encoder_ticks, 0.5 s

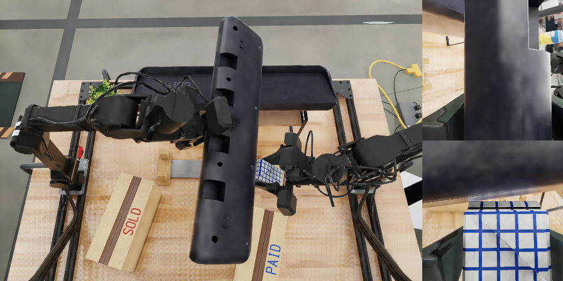R joints 23 67 59 -24 28 21, -61 -100 275, 15 88 -46, 98 -21 -7, 54. L joints -5 98 109 -44 -19 -87, 18 -20 372, 28 -82 -50, -9 -54 84, 55. Camera -305 13 1015, 41 0 -91, 0 -100 0
2315,2813,2717,1780,2362,2286,54,1996,3163,3286,1550,1827,1053,55

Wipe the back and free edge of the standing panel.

2211,2772,2685,1796,2273,2225,40,1996,3163,3286,1550,1827,1053,40
